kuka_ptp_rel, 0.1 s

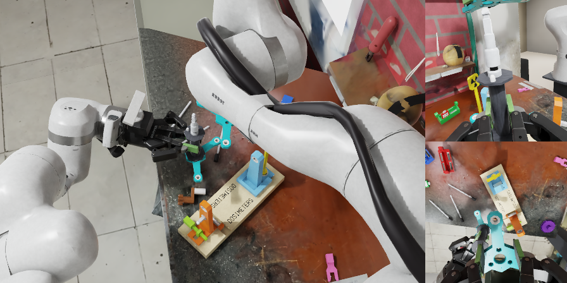R joints 30 -2 -19 -108 -1 106 91, 544 -124 374, 2 0 -100, -98 -21 -2, 47. L joints 16 59 -26 -74 -54 79 129, 581 -45 219, -50 -87 0, -87 50 0, 23. Camera 2 62 1208, 50 -13 -86, -25 -97 0

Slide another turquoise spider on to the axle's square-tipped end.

R: PTP_REL {A1 0.23, A2 1.98, A3 0.44, A4 2.77, A5 0.56, A6 -0.87, A7 -1.58}
R: GRIP(7.0)
L: GRIP(0.2)
